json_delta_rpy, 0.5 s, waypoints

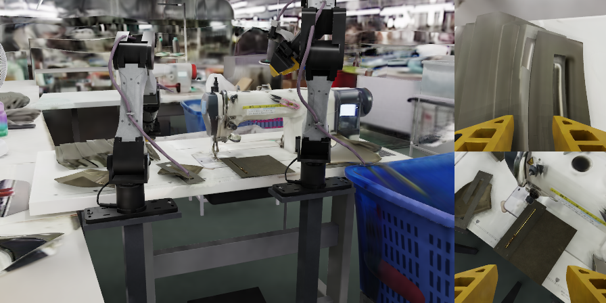R 202 -228 295, 54 38 -75, 57 -82 0, 50. L 541 119 53, 71 8 -70, 1 -99 -10, 27. Camera -964 352 418, 91 -33 -27, -34 -94 0

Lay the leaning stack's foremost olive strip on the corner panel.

{"right": {"position": {"x": 0.1, "y": 0.0, "z": -0.2}, "rotation": {"roll": -0.1, "pitch": -0.1, "yaw": 0.0}, "grip": 0.54}, "left": {"position": {"x": -7.1, "y": 0.5, "z": -14.0}, "rotation": {"roll": 0.2, "pitch": 1.0, "yaw": -0.5}, "grip": 0.30}}
